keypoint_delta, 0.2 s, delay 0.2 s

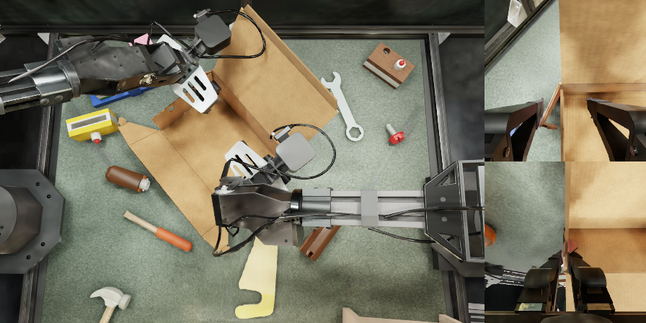R 69 641 101, 43 82 38, -64 -2 76, 5. L -76 641 279, 35 89 29, 63 0 -77, 46. Camera 712, 0 98 18, 100 0 0

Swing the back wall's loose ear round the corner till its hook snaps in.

R500504501499499502505500495 L499500501496500504501499497
